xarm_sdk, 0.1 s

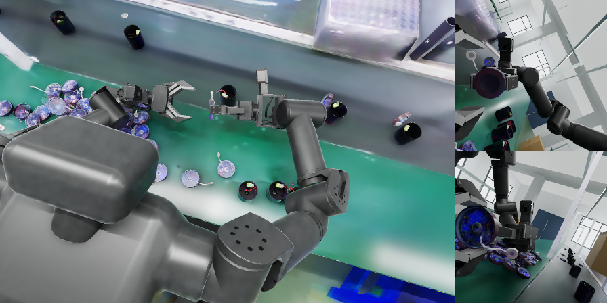R 387 -32 157, -32 95 0, 41 14 -90, 60. L 383 34 162, 16 -98 11, -91 -19 -37, 81. Camera 54 -190 921, 28 9 -96, 34 -94 1
right.set_servo_cartesian([386.6, -31.9, 156.6, -89.8, -25.5, 18.6])
right.set_gripper_position(482)
left.set_servo_cartesian([383.1, 33.7, 161.5, -73.2, -67.2, 173.7])
left.set_gripper_position(646)

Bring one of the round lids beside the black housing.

right.set_servo_cartesian([386.7, -27.6, 158.3, -88.3, -24.0, 16.5])
right.set_gripper_position(156)
left.set_servo_cartesian([381.8, 32.1, 162.3, -72.0, -66.0, 171.6])
left.set_gripper_position(640)
